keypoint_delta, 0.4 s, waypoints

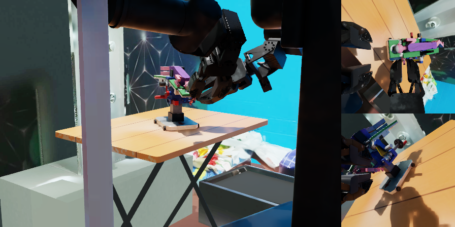R 88 200 1313, -84 49 22, 21 68 -71, 18. L 97 180 1173, -16 71 69, 98 0 22, 35. Camera 311, 0 20 98, 100 0 0

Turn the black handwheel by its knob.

R508494498499497503501503497 L500499501506501500497501498
